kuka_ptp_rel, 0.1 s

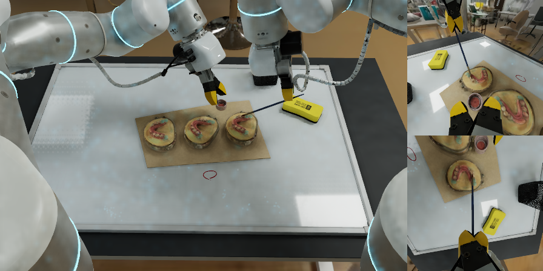R joints -100 50 -1 93 -91 -2 54, 766 -213 137, -5 -23 -97, 98 -21 0, 3. L joints 89 26 30 64 35 16 22, 823 -43 74, -42 -49 -76, -76 65 0, 30. Camera 62 29 838, 64 -2 -77, -3 -100 0

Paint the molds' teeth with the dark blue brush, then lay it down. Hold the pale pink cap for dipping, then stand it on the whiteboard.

R: PTP_REL {A1 0.00, A2 0.54, A3 0.00, A4 0.93, A5 -0.29, A6 0.18, A7 -0.79}
R: GRIP(0.0)
L: GRIP(0.0)
